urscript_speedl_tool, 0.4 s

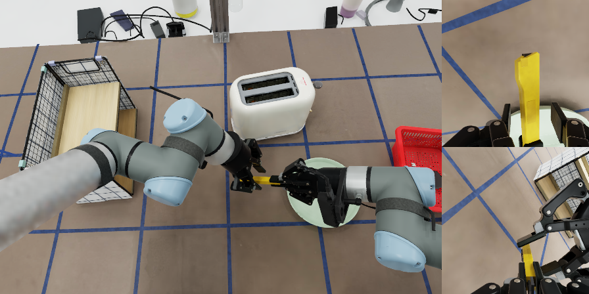R 98 698 231, -84 49 23, -32 -79 52, 12. L 58 714 244, 48 87 -15, 30 0 95, 46. Camera 799, -5 90 43, 100 6 0

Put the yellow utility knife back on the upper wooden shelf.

speedl(in_tool([0.000, -0.001, 0.000, 0.00, 0.00, -0.59]), a=5) # right
rq_move(255) # right
speedl(in_tool([0.000, 0.000, 0.000, 0.00, 0.00, 0.00]), a=5) # left
rq_move(238) # left
